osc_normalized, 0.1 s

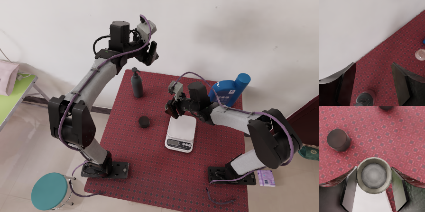R 289 1 104, 39 77 -50, 88 -48 -5, 55. L 448 92 301, 67 -64 -36, -71 -70 -7, 62. Camera -141 32 864, 49 2 -87, 5 -100 0

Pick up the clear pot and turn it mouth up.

[-0.046, -0.047, -0.048, 0.004, -0.005, -0.003, 0.07, -0.051, -0.129, -0.108, 0.053, 0.053, -0.039, -0.74]
